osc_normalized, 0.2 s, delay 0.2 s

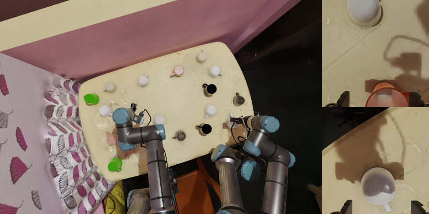R 258 -329 96, 1 0 -100, 50 87 0, 88. L 506 294 112, 0 0 -100, -77 64 0, 87. Camera 453 134 1162, 4 -3 -100, -32 -95 1

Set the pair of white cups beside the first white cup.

[0.000, 0.000, 0.000, -0.002, 0.000, 0.003, -1.00, 0.156, 0.282, -0.022, 0.000, 0.000, 0.000, -1.00]
